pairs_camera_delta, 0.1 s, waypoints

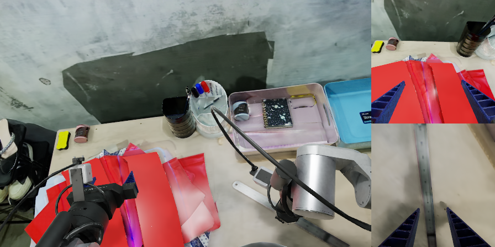R 275 215 754, 11 39 91, 59 -77 26, 51. L -192 140 746, 7 -43 90, 97 -17 -16, 103. Camera 864, -19 -46 -87

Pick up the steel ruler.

R: position x=-4 y=+11 z=+3 rotation rx=-4.2 ry=+2.8 rz=-3.0 grip=-4
